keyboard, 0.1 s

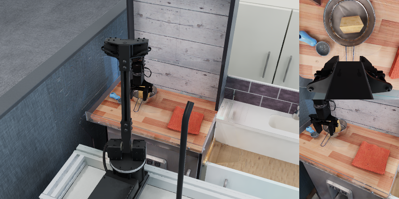R -43 706 911, 0 100 0, 97 1 -23, 40. Camera 767, 0 62 78, 100 1 0

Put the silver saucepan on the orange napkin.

> f7
